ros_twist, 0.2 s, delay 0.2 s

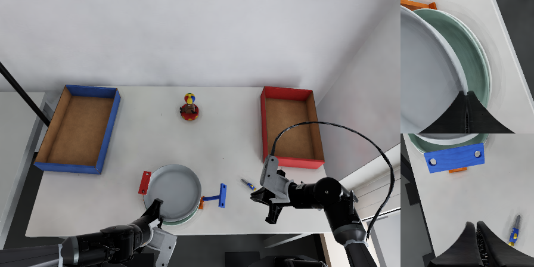R 187 -180 143, 15 57 -81, 94 -33 -6, 6. L 136 96 81, 40 -25 -88, -81 35 -47, 3. Camera -3 1 850, 48 -3 -87, 1 -100 3

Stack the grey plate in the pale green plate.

right_twist: {linear: {x: 0.000, y: 0.000, z: 0.000}, angular: {x: 0.00, y: 0.00, z: 0.00}}
right_gripper: {position: 0.007}
left_twist: {linear: {x: -0.003, y: 0.015, z: -0.058}, angular: {x: 0.19, y: -0.04, z: -0.04}}
left_gripper: {position: 0.000}
